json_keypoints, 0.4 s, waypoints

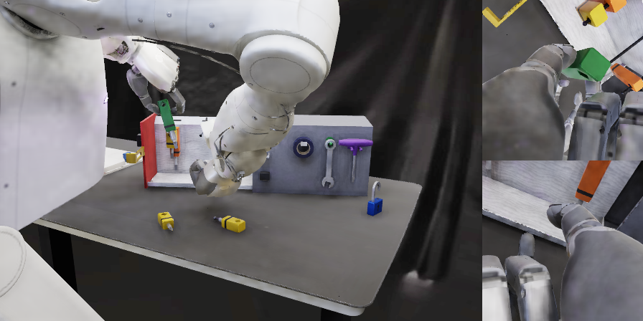R 417 -162 78, 70 71 0, 32 -32 89, 28, tips -44 -81 196, -41 -116 195, -23 -77 97, -3 -80 91, 15 -86 82. L 400 -43 202, 46 27 -85, 54 -84 3, 23, tips -41 83 196, -41 114 196, -20 77 100, 0 78 93, 19 82 85. Camera -416 -695 397, 84 46 -29, 48 -87 0
{"right": {"points": [332.9, -247.5, 78.0, 409.8, -154.7, 56.9, 425.2, -170.1, 99.4], "thumb": [-43.5, -81.5, 196.3], "index": [-40.6, -115.8, 195.1], "middle": [-23.0, -77.4, 97.4], "ring": [-2.8, -79.7, 90.9], "little": [15.0, -86.4, 81.6]}, "left": {"points": [344.9, -74.8, 303.9, 411.4, -60.8, 202.7, 388.0, -24.6, 201.5], "thumb": [-41.4, 83.0, 196.1], "index": [-40.8, 114.3, 196.4], "middle": [-20.3, 76.6, 99.8], "ring": [0.1, 78.4, 93.4], "little": [19.3, 82.4, 85.1]}}

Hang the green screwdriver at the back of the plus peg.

{"right": {"points": [361.6, -260.8, 85.1, 429.2, -161.9, 60.4, 432.5, -163.6, 106.9], "thumb": [-43.6, -81.3, 196.4], "index": [-40.8, -116.2, 195.3], "middle": [-22.9, -77.3, 97.5], "little": [14.9, -86.5, 81.5]}, "left": {"points": [344.9, -74.8, 303.8, 405.2, -51.1, 202.3, 394.4, -34.3, 201.7]}}
